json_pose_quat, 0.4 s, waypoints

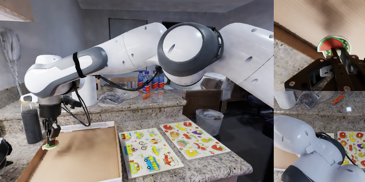R 597 525 78, -4 12 -99, -91 -41 -2, 12. Camera 10 421 413, 87 -43 -25, -44 -90 0
{"arm": {"position": [0.597, 0.525, 0.078], "rotation": [0.039, -0.838, 0.543, 0.046], "gripper": 0.012}}

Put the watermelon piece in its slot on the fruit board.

{"arm": {"position": [0.593, 0.518, 0.083], "rotation": [0.028, -0.838, 0.544, 0.045], "gripper": 0.000}}
